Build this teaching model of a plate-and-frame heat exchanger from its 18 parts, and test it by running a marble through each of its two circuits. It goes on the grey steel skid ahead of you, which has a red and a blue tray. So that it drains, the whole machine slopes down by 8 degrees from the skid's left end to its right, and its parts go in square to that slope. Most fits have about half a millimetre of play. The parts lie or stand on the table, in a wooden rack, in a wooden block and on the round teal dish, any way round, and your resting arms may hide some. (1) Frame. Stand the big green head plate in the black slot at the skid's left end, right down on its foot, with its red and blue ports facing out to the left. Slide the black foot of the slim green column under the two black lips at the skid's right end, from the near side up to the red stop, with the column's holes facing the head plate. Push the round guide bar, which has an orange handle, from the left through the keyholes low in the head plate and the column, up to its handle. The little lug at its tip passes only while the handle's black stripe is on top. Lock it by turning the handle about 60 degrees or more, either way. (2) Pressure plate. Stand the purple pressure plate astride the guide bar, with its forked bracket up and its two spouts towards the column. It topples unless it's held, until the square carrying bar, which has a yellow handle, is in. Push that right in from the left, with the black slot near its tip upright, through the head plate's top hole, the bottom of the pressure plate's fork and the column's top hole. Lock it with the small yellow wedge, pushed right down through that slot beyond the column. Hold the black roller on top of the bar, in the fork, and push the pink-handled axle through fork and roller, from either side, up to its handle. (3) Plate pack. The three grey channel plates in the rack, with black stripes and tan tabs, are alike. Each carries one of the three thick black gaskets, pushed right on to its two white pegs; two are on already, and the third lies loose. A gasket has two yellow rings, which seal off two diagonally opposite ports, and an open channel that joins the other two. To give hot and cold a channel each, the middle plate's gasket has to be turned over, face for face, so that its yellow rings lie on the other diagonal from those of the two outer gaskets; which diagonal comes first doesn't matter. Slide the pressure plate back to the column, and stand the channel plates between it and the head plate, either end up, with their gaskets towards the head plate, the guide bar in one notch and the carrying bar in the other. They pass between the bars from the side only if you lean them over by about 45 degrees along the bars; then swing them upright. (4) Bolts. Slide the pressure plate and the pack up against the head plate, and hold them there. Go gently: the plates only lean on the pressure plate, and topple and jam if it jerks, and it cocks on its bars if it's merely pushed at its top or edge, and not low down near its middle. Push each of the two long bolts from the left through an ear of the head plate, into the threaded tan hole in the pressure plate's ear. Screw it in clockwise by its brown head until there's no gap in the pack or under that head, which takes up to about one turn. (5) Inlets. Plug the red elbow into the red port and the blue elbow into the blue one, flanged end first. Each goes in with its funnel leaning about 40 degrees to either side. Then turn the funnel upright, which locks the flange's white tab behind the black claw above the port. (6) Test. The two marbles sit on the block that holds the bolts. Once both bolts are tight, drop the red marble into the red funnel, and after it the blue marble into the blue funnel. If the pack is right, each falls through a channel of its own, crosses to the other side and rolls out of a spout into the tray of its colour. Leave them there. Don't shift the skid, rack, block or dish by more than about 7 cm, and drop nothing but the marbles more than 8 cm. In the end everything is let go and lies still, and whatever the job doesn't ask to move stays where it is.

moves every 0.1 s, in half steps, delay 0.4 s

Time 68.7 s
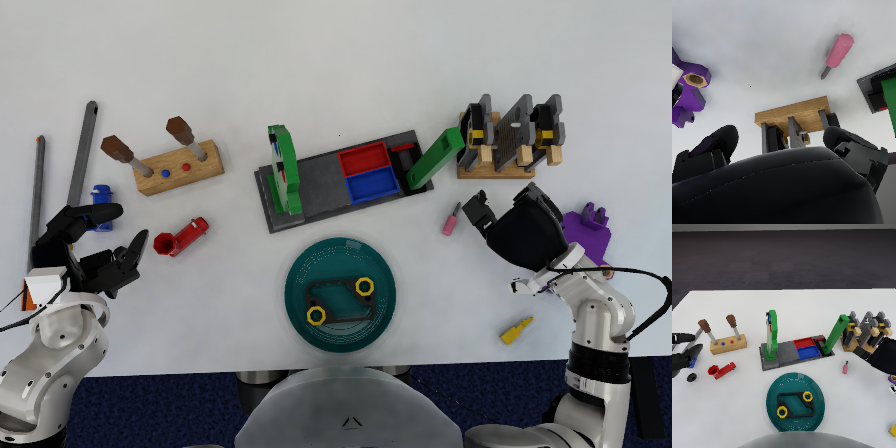C578 R565654287519577561407495536082e577635215 L435627274561539569422510562038e426614200

L421534472481482517500
L421536472481482517500
L443524479487486513500
L443526477487484511500
